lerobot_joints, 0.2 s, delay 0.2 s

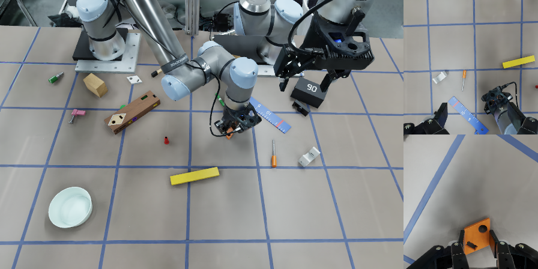R joints 130 -55 96 -132 -91 8, 407 143 13, 0 0 -100, 53 -85 0, 39. L joints -90 -92 -84 -89 91 2, 525 246 385, 8 2 -100, -1 -100 -2, 88. Camera 891 -2 803, -51 5 -86, 1 100 5
{"right_j1.pos": 130.2, "right_j2.pos": -55.2, "right_j3.pos": 95.8, "right_j4.pos": -131.8, "right_j5.pos": -91.3, "right_j6.pos": 8.4, "right_grip.pos": 45, "left_j1.pos": -89.9, "left_j2.pos": -91.7, "left_j3.pos": -83.9, "left_j4.pos": -89.0, "left_j5.pos": 90.8, "left_j6.pos": 1.5, "left_grip.pos": 100}

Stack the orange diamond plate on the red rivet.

{"right_j1.pos": 130.4, "right_j2.pos": -61.1, "right_j3.pos": 92.4, "right_j4.pos": -122.4, "right_j5.pos": -91.3, "right_j6.pos": 8.5, "right_grip.pos": 0, "left_j1.pos": -89.9, "left_j2.pos": -91.7, "left_j3.pos": -83.9, "left_j4.pos": -89.0, "left_j5.pos": 90.8, "left_j6.pos": 1.5, "left_grip.pos": 100}
